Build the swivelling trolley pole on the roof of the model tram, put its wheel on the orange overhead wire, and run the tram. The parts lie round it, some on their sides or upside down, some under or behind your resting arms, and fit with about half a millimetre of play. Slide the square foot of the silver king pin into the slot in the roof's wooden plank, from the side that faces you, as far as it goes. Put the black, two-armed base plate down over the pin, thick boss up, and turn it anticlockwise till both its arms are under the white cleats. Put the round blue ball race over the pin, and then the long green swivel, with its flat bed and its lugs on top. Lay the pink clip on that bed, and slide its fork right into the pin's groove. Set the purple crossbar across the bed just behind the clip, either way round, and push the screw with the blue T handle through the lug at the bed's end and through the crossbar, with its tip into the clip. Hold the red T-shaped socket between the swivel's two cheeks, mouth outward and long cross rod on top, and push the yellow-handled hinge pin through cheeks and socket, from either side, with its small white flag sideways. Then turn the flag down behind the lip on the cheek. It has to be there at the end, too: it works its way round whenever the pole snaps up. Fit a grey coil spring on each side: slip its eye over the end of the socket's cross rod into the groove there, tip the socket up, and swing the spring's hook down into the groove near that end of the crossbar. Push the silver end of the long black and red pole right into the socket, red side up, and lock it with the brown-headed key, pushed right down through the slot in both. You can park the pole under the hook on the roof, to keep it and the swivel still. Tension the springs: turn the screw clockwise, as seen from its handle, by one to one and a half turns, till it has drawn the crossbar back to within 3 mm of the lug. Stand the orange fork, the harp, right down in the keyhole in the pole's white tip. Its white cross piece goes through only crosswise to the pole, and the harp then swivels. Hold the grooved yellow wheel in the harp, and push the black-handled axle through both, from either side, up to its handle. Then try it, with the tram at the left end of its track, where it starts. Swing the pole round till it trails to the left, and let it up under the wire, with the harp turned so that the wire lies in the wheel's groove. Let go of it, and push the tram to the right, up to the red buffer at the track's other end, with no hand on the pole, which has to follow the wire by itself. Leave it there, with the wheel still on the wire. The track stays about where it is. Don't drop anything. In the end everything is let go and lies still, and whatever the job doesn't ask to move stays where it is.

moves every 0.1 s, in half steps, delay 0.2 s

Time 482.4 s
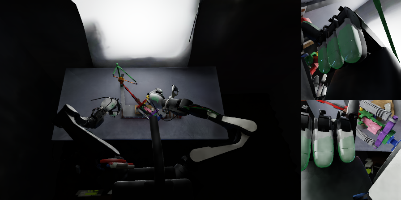C562 R521747387522590538597485481084 L449795381550586503522484596000

L536500498
L542498497
L550498494498502494500
L554498490499502492500
L556498489499504492500
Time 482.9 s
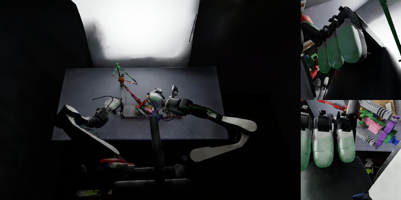C562 R521747387522590538597485481084 L454795383548588504522483596000

L556498489497504493500
L559498490497504493500
L559498490499504492500
L557498491499504492500
L554498490497504493500
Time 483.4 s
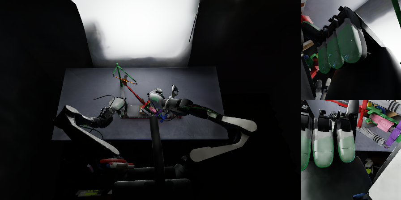C562 R521747387522590538597485481084 L461795383548587505521483596000

L550496490498504494500
L544496490498504494500
L537498489498504494500
L535498489498504494500
L537498491498504494500
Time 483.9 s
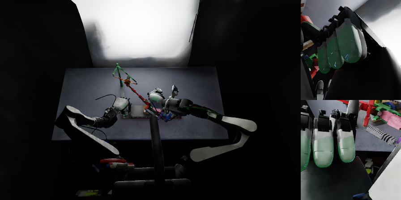C562 R521747387522590538597485481084 L467795383549587505521483596000

L539498490498502494500
L539498490499502494500
L535496489499504494500
L530496489498504494500
L526496489498504494500
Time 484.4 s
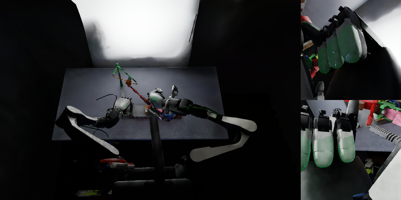C562 R521747387522590538597485481084 L470795383549587505520483596000

L524496490498504494500
L524496490498504494500
L523496488498504494500
L521498489498504494500
L518498490498504494500
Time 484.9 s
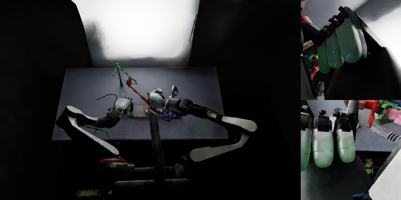C562 R521747387522590538597485481084 L471795383549587505520483596000

L516498491
L512498493
L510498493
L510500493
L508500494
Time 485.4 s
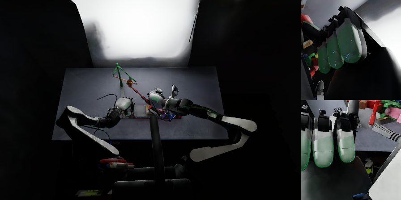C562 R521747387522590538597485481084 L472795383550586504521483596000

L508500492
L508500492
L508500492
L512500493
L517500493
L519500494
L521500493
L521500493
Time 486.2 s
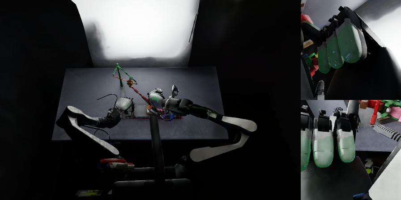C562 R521747387522590538597485481084 L473795383550586504521483596000

L521500493
L519500494
L519500494
L519500494
L521500493
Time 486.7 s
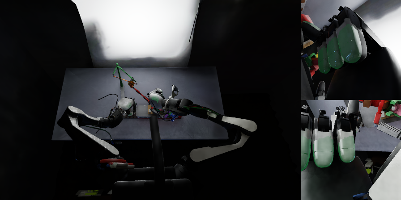C562 R521747387522590538597485481084 L476795383551586504521483596000

L517500493
L500500500500500500500
hold
L500500500
L497500499
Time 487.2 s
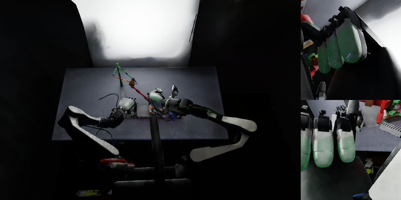C562 R521747387522590538597485481084 L477795383550586504521483596000

L496500500
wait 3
L474492500501500502514
L450486500501500502508
L440470502502498504522
L431458512503494507520
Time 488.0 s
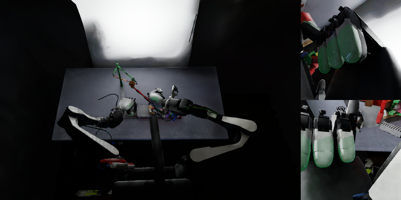C562 R521747387522590538597485481084 L477794381553585503522483596001

L436460519503492507523
L441470521504492509517
L456486519503494507512
L468496516503494507508
L472500516503494507506
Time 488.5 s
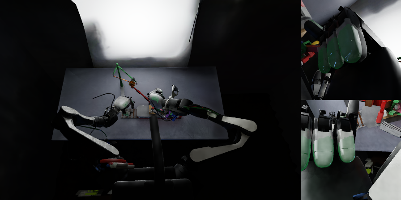C562 R521747387522590538597485481084 L472786380554584502523483596020

L473502514502494506505
L473502514501494506505
L472502516501494506505
L480500513502496506505
L486500508
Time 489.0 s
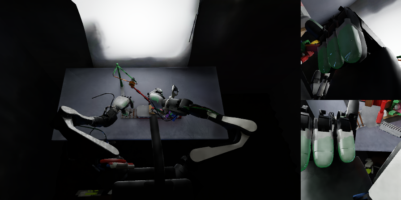C562 R521747387522590538597485481084 L470786380553585502523483596023

L493500505
L497500503
hold
hold
hold
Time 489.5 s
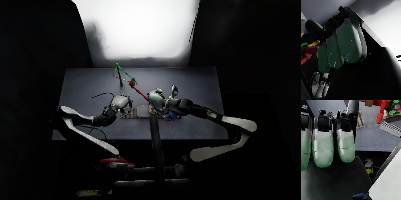C562 R521747387522590538597485481084 L469786381552585503522483596023

hold
hold
hold
hold
hold
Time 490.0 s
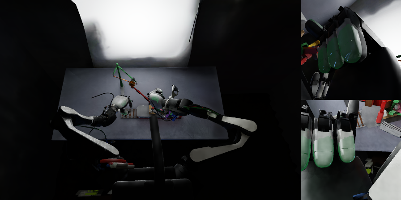C562 R521747387522590538597485481084 L469786381552586503522483596023

hold
hold
hold
hold
hold
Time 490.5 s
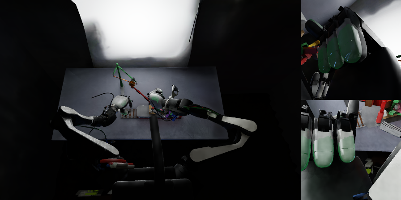C562 R521747387522590538597485481084 L469786381552586503522483596023

done
